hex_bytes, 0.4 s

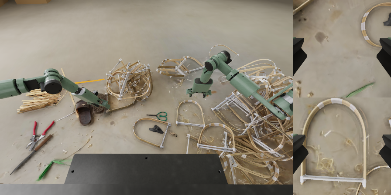R 343 706 631, 14 95 27, 98 -10 -15, 75. L -258 671 514, 41 89 19, 87 -32 -38, 74. Base. Camera 899, 0 75 66, 100 0 0

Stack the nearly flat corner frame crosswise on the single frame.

7B284F85E7F97D07F144D800800800800800800021800800800
